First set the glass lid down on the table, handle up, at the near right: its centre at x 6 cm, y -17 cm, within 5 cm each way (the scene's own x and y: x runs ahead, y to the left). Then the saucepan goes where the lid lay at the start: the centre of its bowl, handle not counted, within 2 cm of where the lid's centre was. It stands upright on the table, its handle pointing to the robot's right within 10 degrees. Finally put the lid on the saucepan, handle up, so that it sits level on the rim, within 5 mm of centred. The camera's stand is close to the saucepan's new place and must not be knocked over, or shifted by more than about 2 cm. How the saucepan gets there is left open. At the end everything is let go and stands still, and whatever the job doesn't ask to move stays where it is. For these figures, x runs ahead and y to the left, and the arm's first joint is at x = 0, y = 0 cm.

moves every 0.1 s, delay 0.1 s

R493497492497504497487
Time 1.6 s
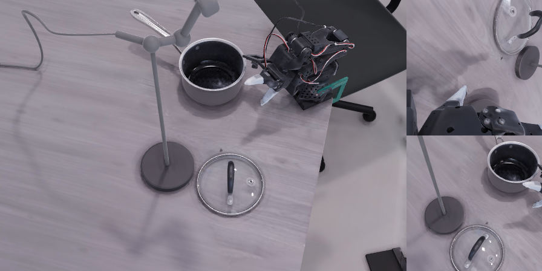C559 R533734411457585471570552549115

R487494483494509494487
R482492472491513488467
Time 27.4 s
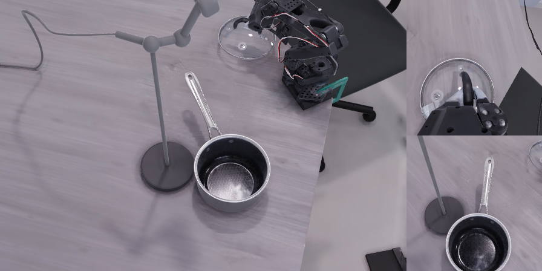C559 R528728469462582543462528412006

hold
hold
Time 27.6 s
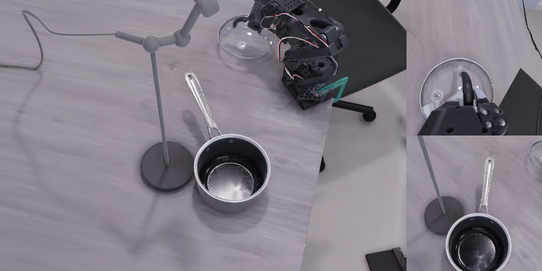C559 R528728469462582543462529412005

hold
R494492492500494500496
R488485484500489500496
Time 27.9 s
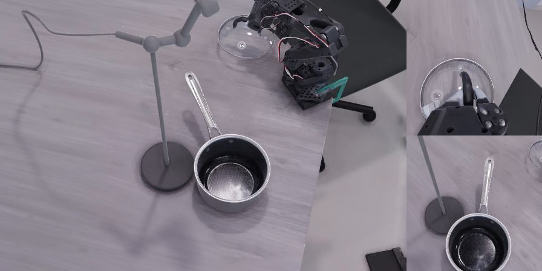C559 R528727469462582543463529412005

R482474474501482500496
R480469466500477500496
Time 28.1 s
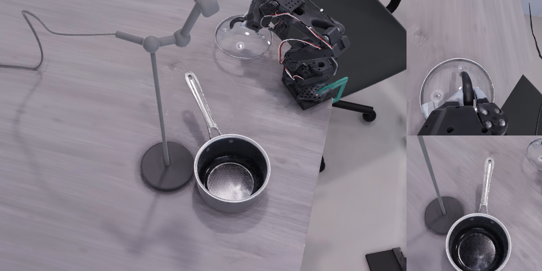C559 R525723465458582539472529408005

R480465461501474501496
R483465459500474500496
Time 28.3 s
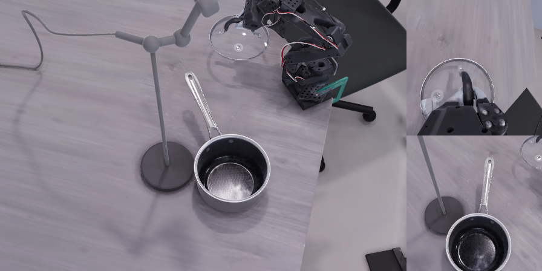C559 R521716457451582531488529405005

R486471458500474499496
R488478459499474498496
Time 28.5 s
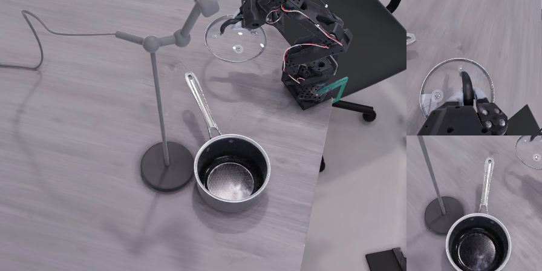C559 R518708449445581522506530405005

R490487458499474498496
R490491458500474498496
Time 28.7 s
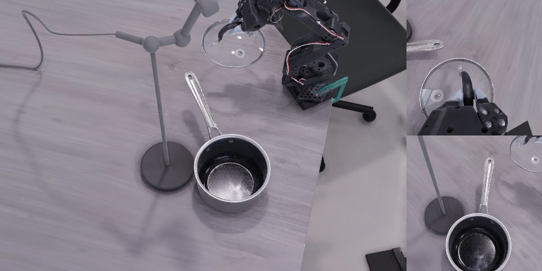C559 R515704440442581511524530408005

R493498457500474497496
R495500456500475498496
